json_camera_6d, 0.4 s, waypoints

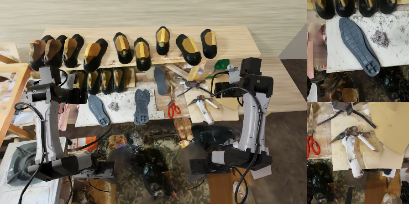R 337 -49 779, -1 3 100, 100 -4 1, 94. L -359 -25 783, 1 1 100, 100 0 -1, 94. Camera 952, 0 -52 -85
{"right": {"position": [0.337, -0.049, 0.779], "rotation": [-0.042, -0.999, 0.030, 0.999, -0.042, 0.010], "gripper": 0.094}, "left": {"position": [-0.359, -0.025, 0.783], "rotation": [0.002, -1.000, 0.011, 1.000, 0.002, -0.010], "gripper": 0.094}}

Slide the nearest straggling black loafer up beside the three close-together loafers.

{"right": {"position": [0.336, -0.049, 0.779], "rotation": [-0.042, -0.999, 0.030, 0.999, -0.042, 0.010], "gripper": 0.094}, "left": {"position": [-0.353, -0.062, 0.752], "rotation": [0.044, -0.928, -0.369, 0.997, 0.064, -0.041], "gripper": 0.094}}
